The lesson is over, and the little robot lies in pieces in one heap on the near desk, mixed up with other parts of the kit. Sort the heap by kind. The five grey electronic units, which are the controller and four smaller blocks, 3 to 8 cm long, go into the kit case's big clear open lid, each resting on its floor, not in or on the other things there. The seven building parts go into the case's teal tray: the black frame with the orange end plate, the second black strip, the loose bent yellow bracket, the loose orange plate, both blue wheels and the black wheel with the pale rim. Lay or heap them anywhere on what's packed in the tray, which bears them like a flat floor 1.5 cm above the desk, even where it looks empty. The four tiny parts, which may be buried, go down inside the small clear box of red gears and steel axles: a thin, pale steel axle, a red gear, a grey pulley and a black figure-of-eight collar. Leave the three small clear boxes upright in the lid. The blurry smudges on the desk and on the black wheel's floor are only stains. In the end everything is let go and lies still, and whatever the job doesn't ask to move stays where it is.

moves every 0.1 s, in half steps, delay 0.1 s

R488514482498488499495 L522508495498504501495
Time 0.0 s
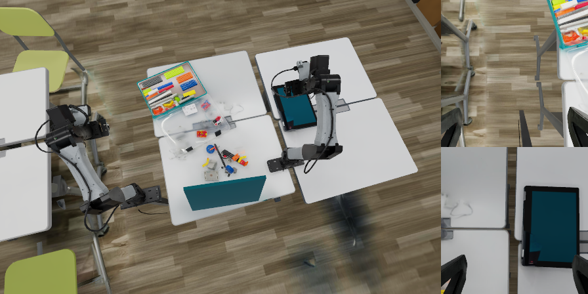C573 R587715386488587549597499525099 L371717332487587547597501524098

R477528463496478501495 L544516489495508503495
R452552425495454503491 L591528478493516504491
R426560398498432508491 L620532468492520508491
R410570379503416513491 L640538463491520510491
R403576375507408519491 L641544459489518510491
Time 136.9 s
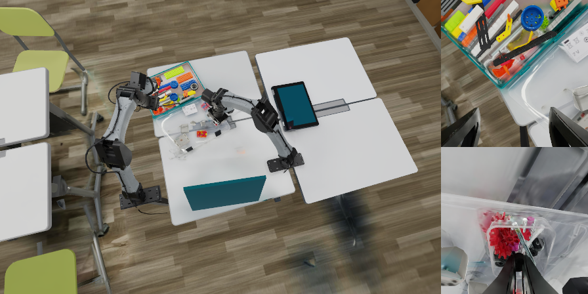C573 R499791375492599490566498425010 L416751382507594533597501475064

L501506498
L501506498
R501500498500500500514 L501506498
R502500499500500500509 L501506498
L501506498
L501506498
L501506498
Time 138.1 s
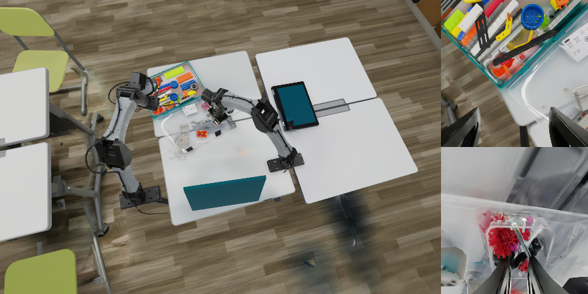C573 R499790375493599489566497425019 L416752382507594533597501475064

R498412501509500496500
R497400503521500489500
R491396512535502486500
R491414518539504487500
R494440523536506489500
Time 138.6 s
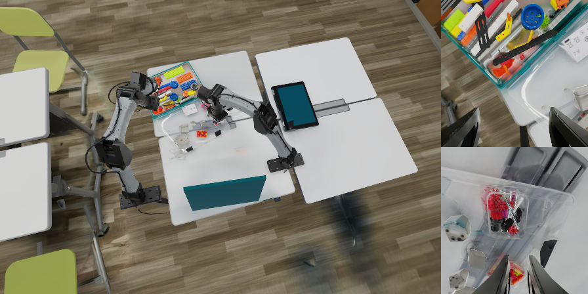C573 R499776372501600494569495428019 L416752382507594533597501475064

R504468526525508490500
R505482526518508494500
R505494520512508495500
R504498516509506496500
R502500515507506498500
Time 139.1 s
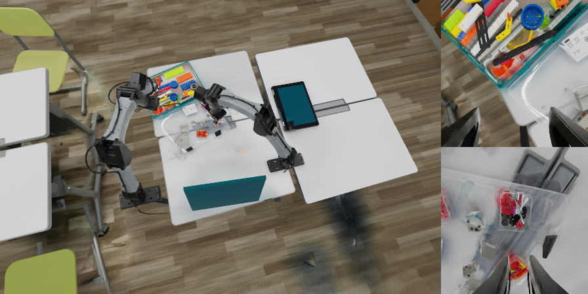C573 R498770373504600504568500427019 L416752382507594533597501475064

R503500513507506498500
R501500511507504498500
R500500508
R498500506
hold
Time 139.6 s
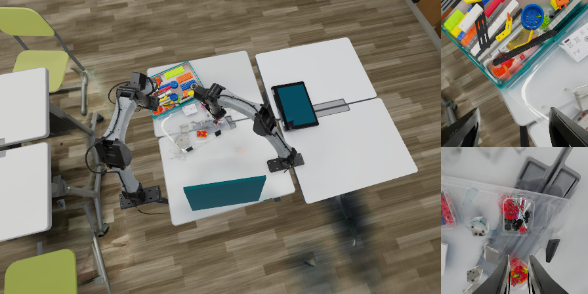C573 R499770375506600507567502426019 L416752382507594533597501475064

hold
hold
hold
hold
hold
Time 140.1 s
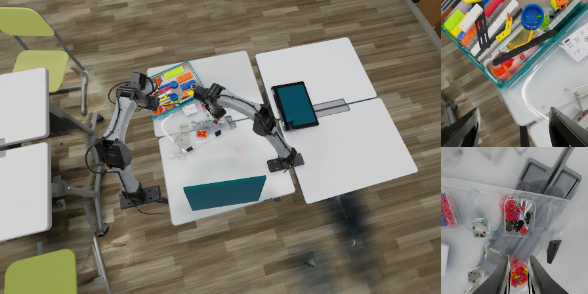C573 R499770375506600508567502425019 L416752382507594533597501475064

hold
hold
hold
hold
hold
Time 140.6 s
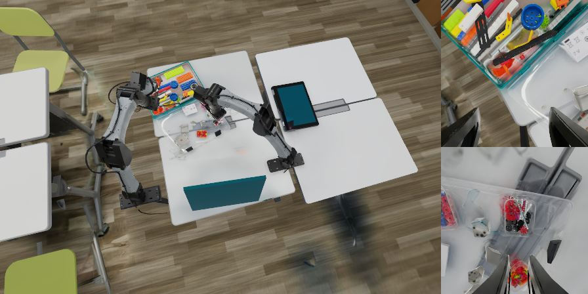C573 R499770375506600508567502425019 L416752382507594533597501475064

hold
hold
hold
hold
hold
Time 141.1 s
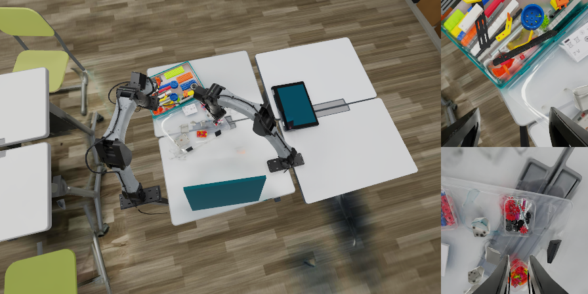C573 R499770375506600508567502425019 L416752382507594533597501475064

done
